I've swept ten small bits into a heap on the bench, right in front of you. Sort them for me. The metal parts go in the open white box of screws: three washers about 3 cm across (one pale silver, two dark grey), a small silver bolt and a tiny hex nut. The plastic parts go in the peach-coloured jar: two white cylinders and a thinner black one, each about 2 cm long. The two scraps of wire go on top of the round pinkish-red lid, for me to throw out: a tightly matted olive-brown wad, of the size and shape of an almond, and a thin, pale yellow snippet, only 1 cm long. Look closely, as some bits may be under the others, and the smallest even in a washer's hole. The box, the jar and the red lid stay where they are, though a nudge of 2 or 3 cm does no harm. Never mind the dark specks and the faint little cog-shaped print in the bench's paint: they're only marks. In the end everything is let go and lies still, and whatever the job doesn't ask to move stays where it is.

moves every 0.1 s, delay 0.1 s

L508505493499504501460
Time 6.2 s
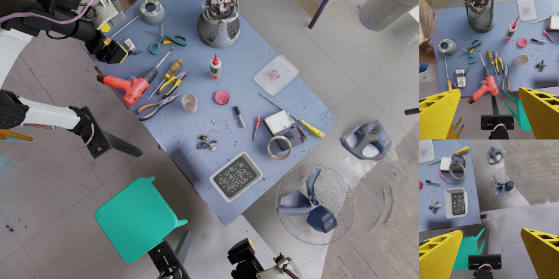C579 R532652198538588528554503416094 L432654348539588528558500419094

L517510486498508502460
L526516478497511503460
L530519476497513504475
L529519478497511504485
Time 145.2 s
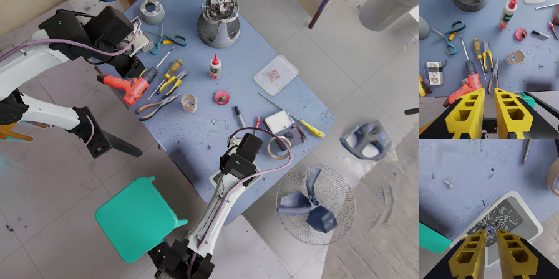C579 R521703262504599512600496498016 L444673337531593519566493425016

R477499536501474497506
R475502535501474497500
R475501537501474497500
R474503537501474497500
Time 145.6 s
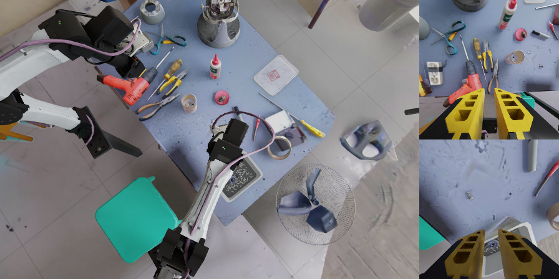C579 R514705273503599513597494524021 L444673337531593519566493425016

R475506535501475497500
R481506523500481498500
R486510513498486499500
R491512507497490500500
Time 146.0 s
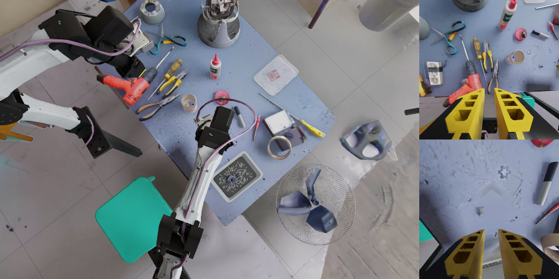C579 R507708282502599513589492544021 L444673337531593519566493425016

R492514506497492500500
R491514506497493501500
R492507506498495500500
R494504505499497500500
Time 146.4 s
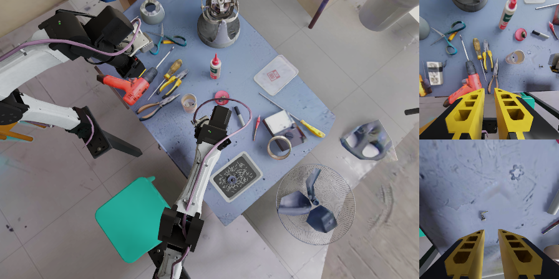C579 R506714282501600508586495550021 L444673337531593519566493425016

R496502504499498500500
R496503503
R496506502498499501500
R496507501
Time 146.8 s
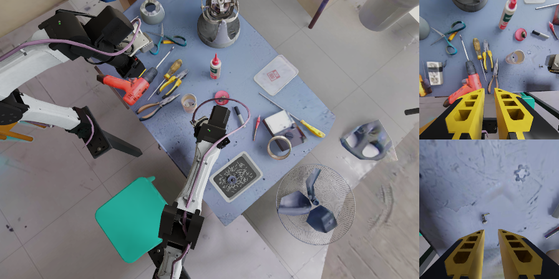C579 R506715282501600507586496551021 L444673337531593519566493425016

R496509500498499501500
R495505501
R496504501
R496504501
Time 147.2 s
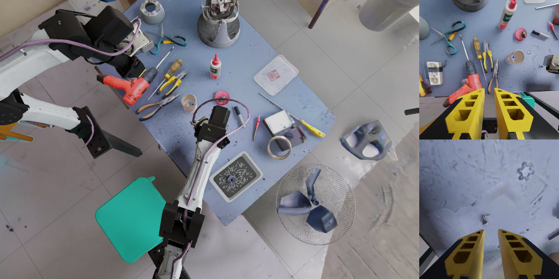C579 R506717282500600506586497551021 L444673337531593519566493425016

R496504501
R495504501
R495504501
R495504501
R496503501
R496503501
R496503501
R496501501
R497500502
R497501502
R497500502
R497500502
R497500502
R497500502
R497500502
R497500502
R497500502
R497500502
R497500501
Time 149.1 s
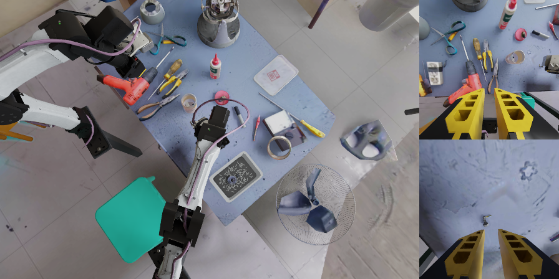C579 R505717282500600505586497551021 L444673337531593519566493425016

R498499501
R499499501
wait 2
R499501500499497500500
R498504499498495500500
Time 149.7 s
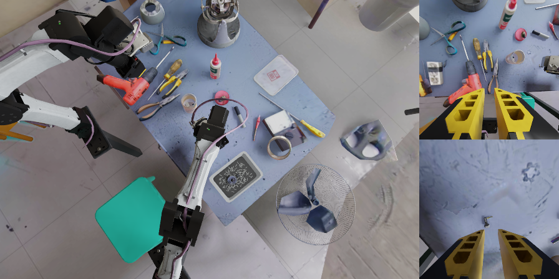C579 R505718282500600505586498552021 L444673337531593519566493425016

R498506498498493501500
R497507498497492501500
R498509497497494501500
R498511497497496501500
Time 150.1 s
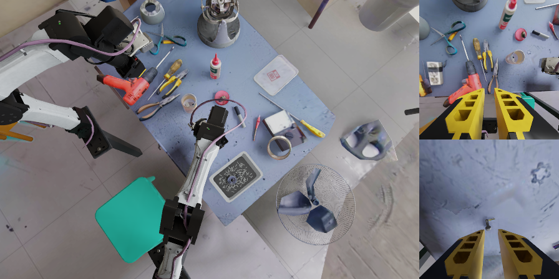C579 R504721281499600502582500557021 L444673337531593519566493425016

R498512497497498501500
R498512497497498501500
R498512497497499501500
R499512497497499501500
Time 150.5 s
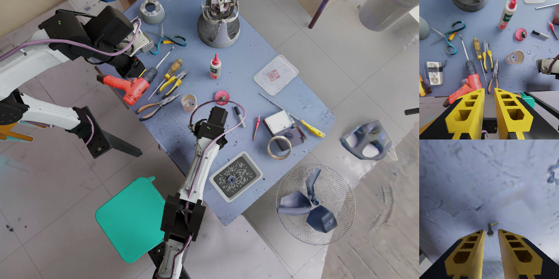C579 R504724280498600499581502559021 L444673337531593519566493425016

R499510497497500501500
R499512496497500501500
R499514496496500501500
R498516495496500502500
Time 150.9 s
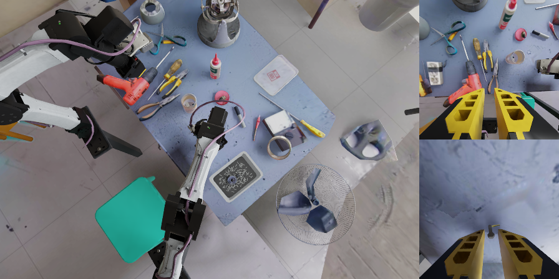C579 R504724280498600499581502559021 L444673337531593519566493425016

R498515495496500502495
R498515495496500501495
R498515495496500502492
R498515495496500502492
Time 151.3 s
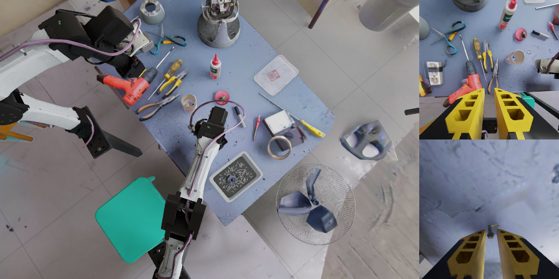C579 R504724281498600499581502559015 L444673337531593519566493425016

R498515495496500502494
R498516494496500502495
R498516494496500502495
R497515494496500502495
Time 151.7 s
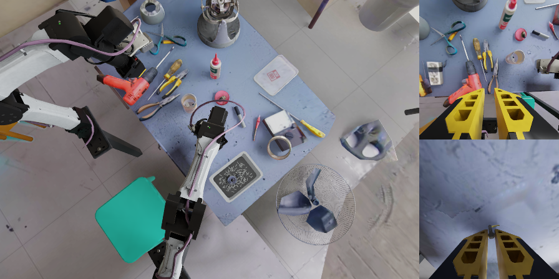C579 R504724281498600499581502559010 L444673337531593519566493425016

R498503494499500501506
R498491495501500500500
R498472494505498499500
R499452495509496498500
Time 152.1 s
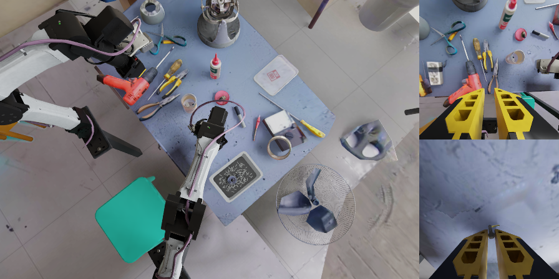C579 R504724280498600499581502559010 L444673337531593519566493425016

R508437489512495496500
R519426487515495495500
R529441479511498496500
R537461474507501497500
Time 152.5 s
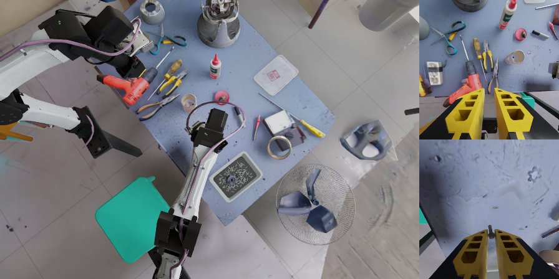C579 R507707277502599510577492563010 L444673337531593519566493425016

R535481470
R531489468500501499500
R531486470501501499500
R529480473503501498500
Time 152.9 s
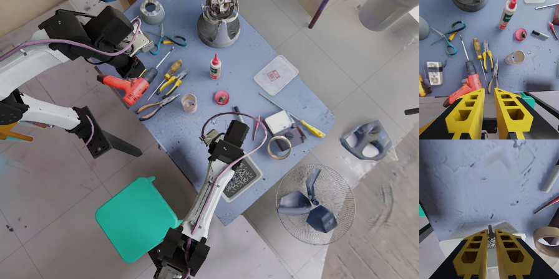C579 R519706267503600508580493560010 L444673337531593519566493425016

R531484473502501498500
R531491472501501499500
R528497474500501500500
R518506481498499501500
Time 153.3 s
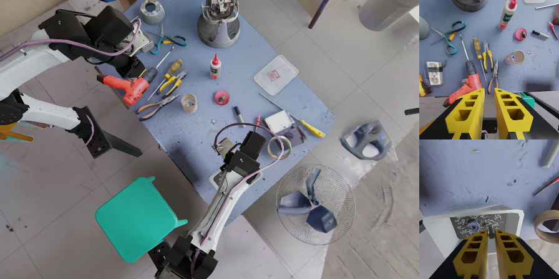C579 R529705259503600507581493558010 L444673337531593519566493425016

R510510489497497502500
R504515494497496503500
R502519495496496503500
R502514495497498502500
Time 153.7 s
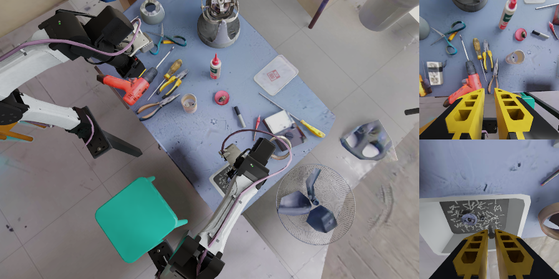C579 R532709256501600503580497560010 L444673337531593519566493425016

R502510496498499502500
R502508497
R502510497498500502500
R502511497
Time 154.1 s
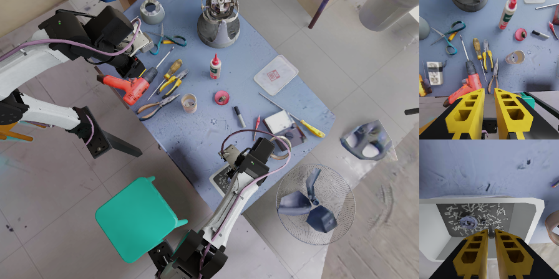C579 R532712256500600501579499562010 L444673337531593519566493425016

R502510497498501502500
R502509497
R502506497499501502500
R502504497
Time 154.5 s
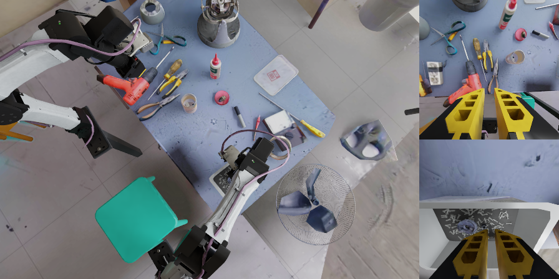C579 R532715256499600499578502562010 L444673337531593519566493425016

R502502497
R502500498
R502499498
R502499498
R502499498
R502499498
R502499498
R502499498
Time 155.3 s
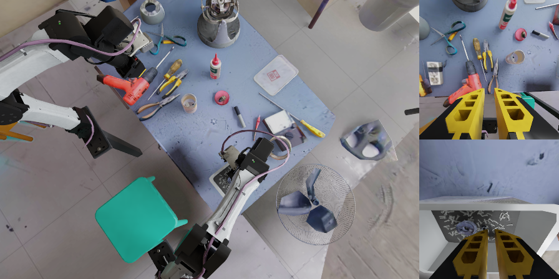C579 R532716256498600499579502562010 L444673337531593519566493425016

hold
hold
R498499501
hold
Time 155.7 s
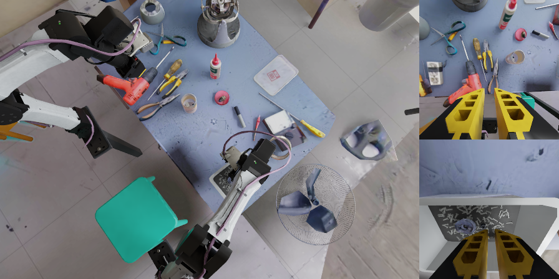C579 R532716255498600499579502561010 L444673337531593519566493425016

hold
hold
R500499500500500500514 L509503492499501501500
R500499500500500500508 L519506484497503502500
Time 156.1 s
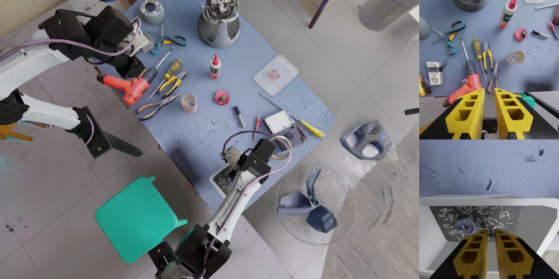C579 R532716255497600499579503561014 L444673337531593519566493425016

R500490500502500498500 L528509476496504502500
R500481501504500497500 L534510473495504502500
R501474501505500496500 L533507474496502502500
R501461500508503494500 L535505475496500501500
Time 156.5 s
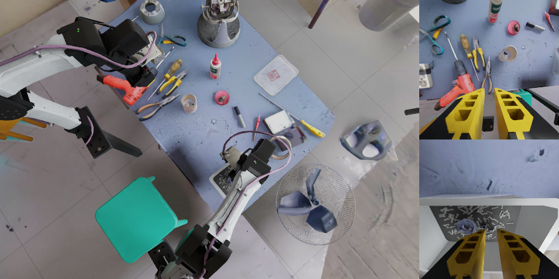C579 R532715255497600499579502561018 L453677328527596511560492421016

R501450500511505492500 L535505475496500501500
R501445499512507492500 L534506475497499501500
R500448495511511493500 L534507475497499501500
R498454490510514494500 L535508474497498501500
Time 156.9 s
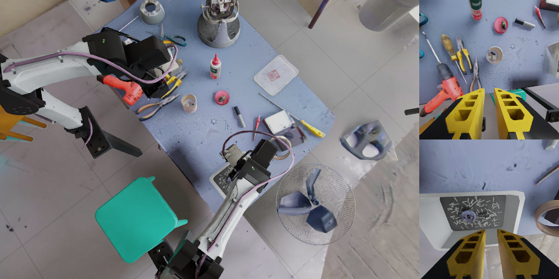C579 R533701256505599510580490558018 L463680319525597506558490419016

R497458488510516495500 L535508475498498501500
R497461481510518496500 L535508474498497500500
R499462477510519497500 L535508474498497500500
R499465475509520497500 L534508475498496500500
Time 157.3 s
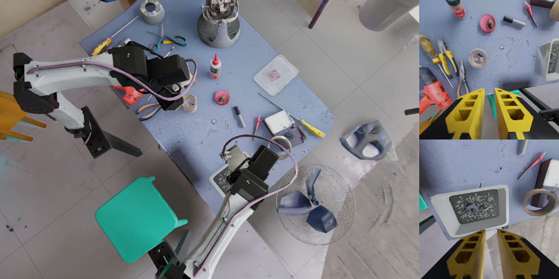C579 R532690251510598517587483546018 L474683309524597502558488419016

R499470473508520498500 L535508474498496499500
R497475471508520499500 L535510474498495499500
R497479469507520499500 L535509474498495499500
R496481469507520499500 L536510473498495499500
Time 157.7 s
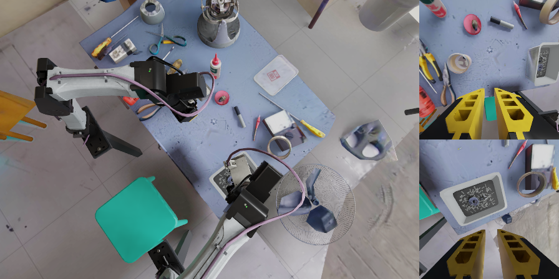C579 R531683242514597520594480528018 L485686300524597500559485421016

R497481469508521499500 L535510473498495498500
R497483469508521499500 L533511473498494499500
R498484469508521499500 L532515473498494499500
R498484470508521498500 L531520474498493500500
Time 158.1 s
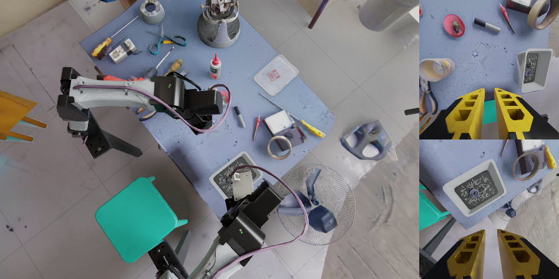C579 R531678232518596522597479509018 L497689291527596498561481423016

R497485472508520498500 L527523476498493501500
R497486472508520498500 L518532483499491505500
R498486471508520497500 L510539489499490508500
R498487473508519497500 L503541494500489510500
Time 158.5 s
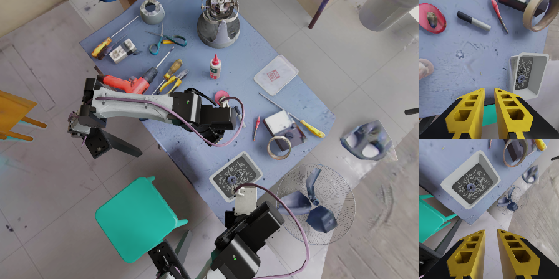C579 R530675222523594524597478490018 L503698284523597496567482428016

R499488477508517497500 L499540497501491510500
R499490482507515497500 L496533498501493508500
R499493486506513498500 L495527498502494507500
R499494488505511498500 L494525499502496507500
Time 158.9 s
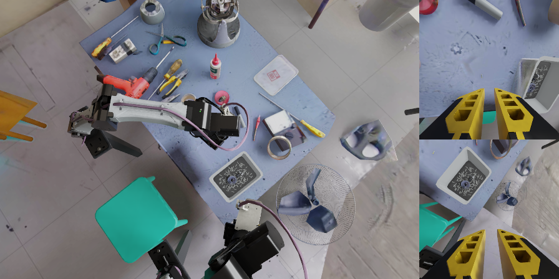C579 R529672215528593525594478475018 L503707284516599497573486434016

R500495492504508498500 L494523499502497507500
R500496495504506497500 L494524499502498507500
R500497497503504497500 L494521499502499506500
R500497499503503497500 L493519499502499506500
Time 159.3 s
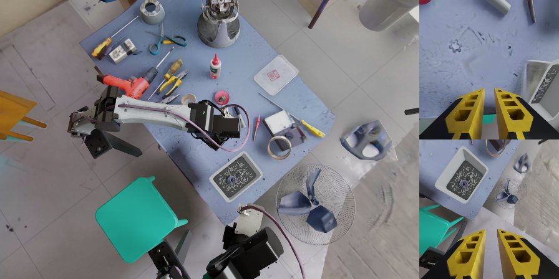C579 R529672213528593525593479471018 L502711284512599497575489435016

R501495499503503497500 L493520499502499506500
R501495499503503497500 L492521499503500506500
R501495499503503497500 L492522499503500507500
R501495500503503497500 L492521499503500507500
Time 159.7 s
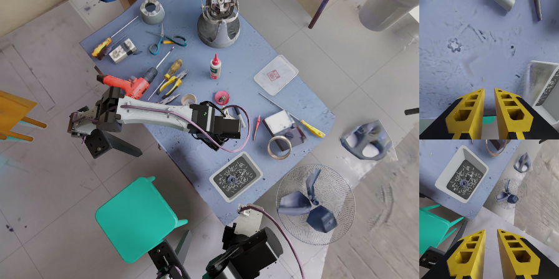C579 R529672213528593525593479471018 L502714284511599498576490435016

R501495500503503497500 L493517500502500506500
R501496500503503497500 L494513500502500505500
R502497500502502497500 L495509499502500503500
R502497500502502497500 L495508499502500503500
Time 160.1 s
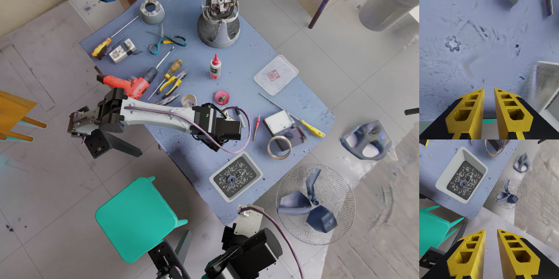C579 R528671213529592525593479470018 L502716284509600498576492435016

R502497500502502497500 L495508500502500503500
R502497500502502497500 L494509500502500504500
R502497499502502497500 L494509500502500504500
R502497499502502497500 L494508500502500504500
R502498500502502497500 L494508500502500504500
R502498500502502497500 L494508500502500504500
R502498500502502497500 L495508499502500503500
R503497500502502497500 L495508499502500503500
R503497500502502497500 L495508499502500503500
R503497500502502497500 L495508500502500503500
R503497500502502497500 L495508500502500503500
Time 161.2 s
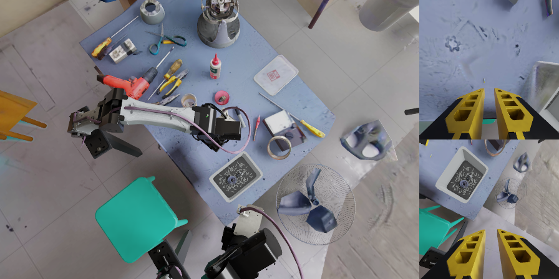C579 R528672213529592525593479469018 L502716284509600498576492435016

R503497500502502497500 L495508500502500503500
R503497501502501497500 L495508500501500503500
R503497501502501498500 L495508500501500503500
R502498501 L495508500501500503500
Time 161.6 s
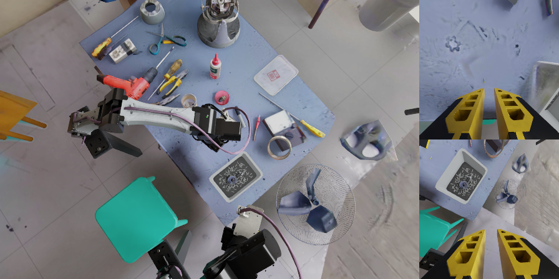C579 R528671213531592526592478468018 L502716284509600499576492435016

L495508500501500503500
L495508500501500503500
L496508500501500503500
L496506500
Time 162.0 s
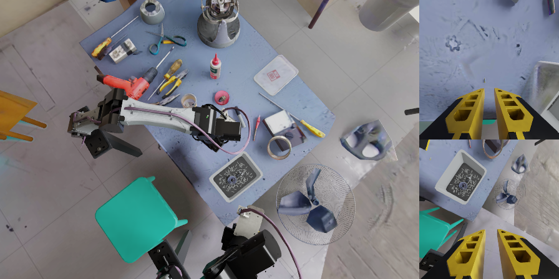C579 R529671213531591526592478468018 L501717284508600499576493435016

L497504500
L498501500
L498500500
L498500500
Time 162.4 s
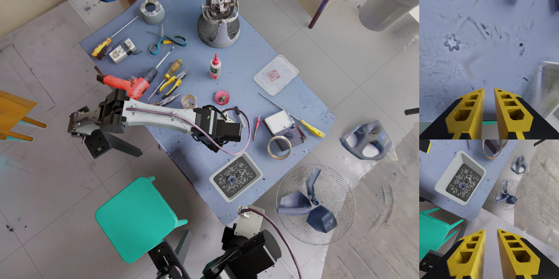C579 R529671213531591527592478468018 L501718284507600499576494435016

L497506499501500502500
L496511499501500504500
L494517498501500505500
L494520498501500506500
L494517499501500505500
L495515500501500505500
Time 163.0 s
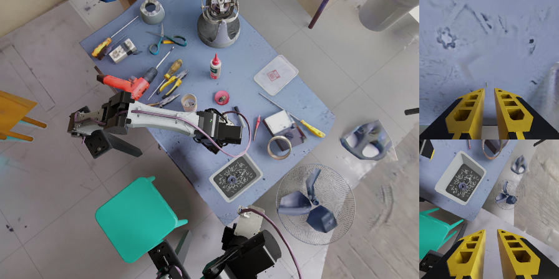C579 R529671213531591527592478468018 L499724283502600500576499435016

L495513500501500504500
L495513501501500504500
L496511501501500504500
L496510501501500504500
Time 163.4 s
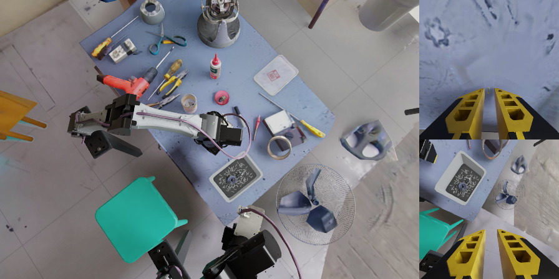C579 R529671213531591527592478468018 L498728283498600500576501435016

L496510501500500504500
L495513501501500504500
L495514501501500504500
L494516501501500504500
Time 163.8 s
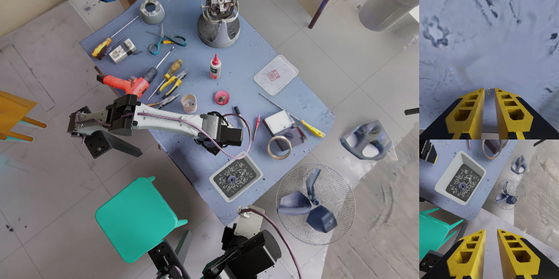C579 R529671213531591527592478468018 L498728283498600500576502435016

L494516501501500504495
L494516501501500505495
L495516500500500504494
L495516500500500504495
L494516500500500504495
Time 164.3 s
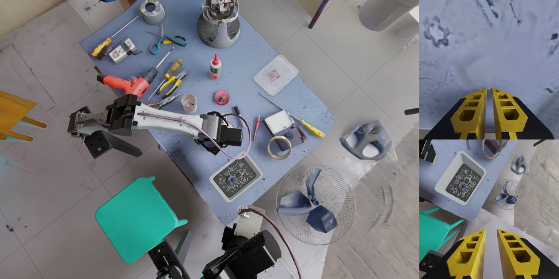C579 R529671213531591527592478468018 L498728283498600501576502435004

L494516500500500504500
L494516500500500504500
L494516500500500504500
L494516500500500504500
L496505500500500502500
L499494500500500499500
L501479499499500496500
L504465499499500492500
L506455499499500490500
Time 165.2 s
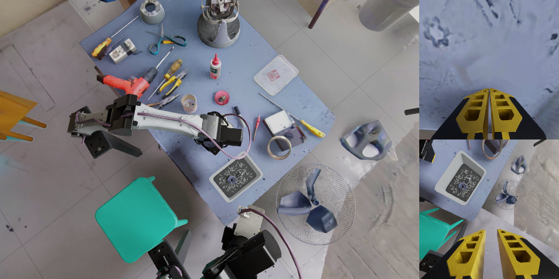C579 R529671213531591527592478468018 L498727283498600501576502435001

L510445498498500487500
L509452498498500488500
L507464498499500491500
L505475499499500494500
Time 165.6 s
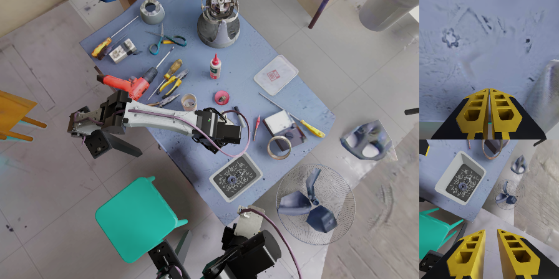C579 R529671213531591527592478468018 L500718283505600500576496435001

L503482499499500496500
L503482499499500496500
L503482499499500496500
L503482499499500496500
L503482499499500496500
L503482499499500496500
L503483499499500496500
L503487499499500497500
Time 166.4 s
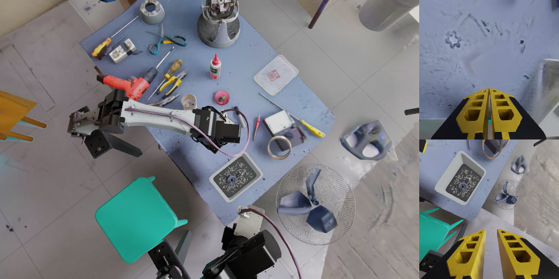C579 R529671213531591527592478468018 L500716283507600500576494435001

L502493499
hold
hold
hold
